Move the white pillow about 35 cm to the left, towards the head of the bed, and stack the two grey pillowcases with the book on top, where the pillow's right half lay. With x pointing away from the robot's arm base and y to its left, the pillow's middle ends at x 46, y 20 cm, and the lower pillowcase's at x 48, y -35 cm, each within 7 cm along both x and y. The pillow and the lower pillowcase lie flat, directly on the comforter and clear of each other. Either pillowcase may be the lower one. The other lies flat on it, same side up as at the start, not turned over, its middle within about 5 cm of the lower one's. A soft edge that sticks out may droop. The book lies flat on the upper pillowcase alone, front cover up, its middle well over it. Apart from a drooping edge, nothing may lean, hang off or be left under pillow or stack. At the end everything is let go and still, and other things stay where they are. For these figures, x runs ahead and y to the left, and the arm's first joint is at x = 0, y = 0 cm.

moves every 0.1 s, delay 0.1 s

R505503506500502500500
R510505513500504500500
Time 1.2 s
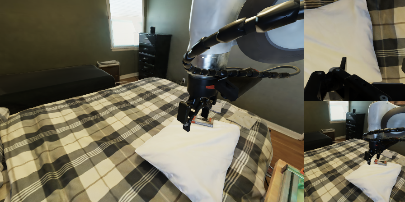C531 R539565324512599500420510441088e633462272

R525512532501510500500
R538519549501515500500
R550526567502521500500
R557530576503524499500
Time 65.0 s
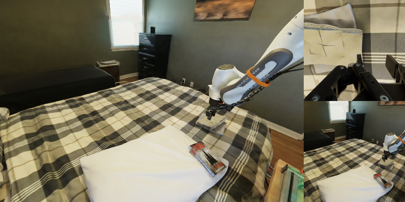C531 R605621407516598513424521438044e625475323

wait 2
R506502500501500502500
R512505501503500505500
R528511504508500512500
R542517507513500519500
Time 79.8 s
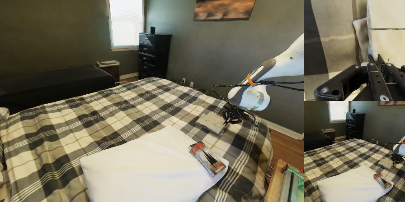C531 R640641413490599510440485579009e642487338

R500508508503501501535
R499508508503501501535
R500508508503501500534
R500508508503501500524
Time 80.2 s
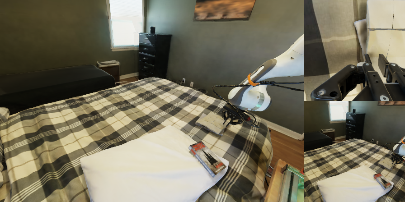C531 R640641413489599510440485578025e643487338

R500508508503501500515
R500508508503501500505
R500508508503501500500
R500508508503501500500
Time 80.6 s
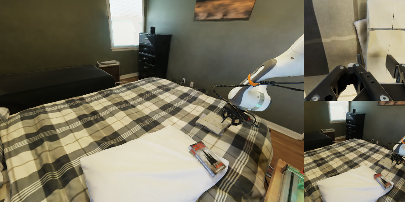C531 R640641413489599510440485578044e643487338

R500508508503501500500
R499508507
R499507506
R499504505
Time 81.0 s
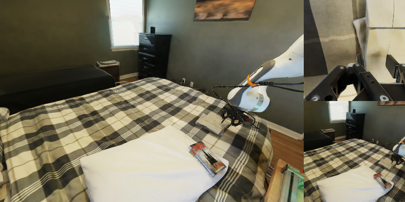C531 R640643414490599513440484579044e643488339

R500502506
R501497505
R502494503
R505484499
R508475495
R504456494
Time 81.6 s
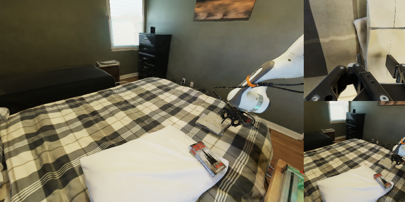C531 R641642414490599513440483579044e643488338

R498441492
R490430492
R485424491
R486435490
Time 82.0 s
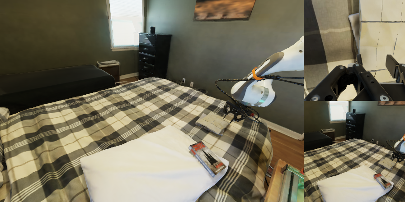C531 R640627416489598515440481577044e642480330

R488449489497501500500
R494470488497502499500
R499485488497502499500
R501494489497502498500
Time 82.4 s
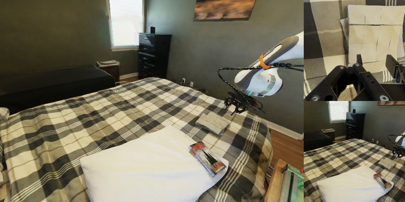C531 R637615415488598516439480577044e639474321

R501497491496502499500
R501496493497502499500
R501495494497502499500
R500495494497502499500
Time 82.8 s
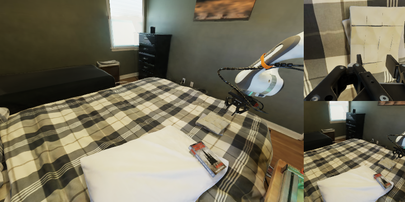C531 R637616414488598515440481577044e639473321

R500495494497502499500
R500495494497502499500
R500495494497502499500
R500495494497502499500
R500494496
R500494498
R500496499
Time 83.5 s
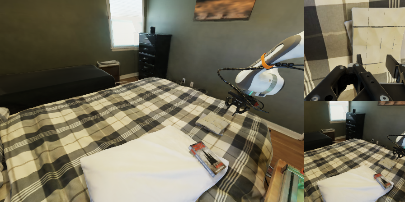C531 R637615413489598513440483578044e639473320

R500498499
hold
hold
hold
R494500495497500498500
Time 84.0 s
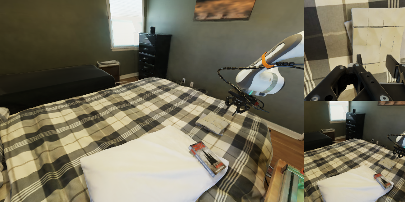C531 R637614413489599513441483579044e638472319

R487500491494500497500
R468501480487500493500
R452502471480501489500
R436502464474501485506
